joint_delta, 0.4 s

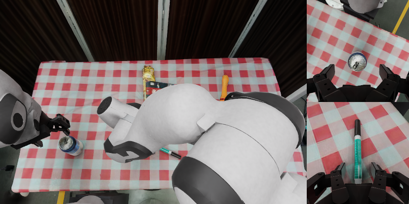R joints 33 25 15 -131 -20 123 131, 281 14 19, -20 -49 -85, -93 37 0, 50. L joints 12 -37 12 -164 6 115 125, 248 351 213, -18 -10 -98, -46 89 0, 85. Camera 108 -2 899, 39 3 -92, 5 -100 -1

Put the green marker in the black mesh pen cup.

R503496498498502500498459 L500500500500500500500501
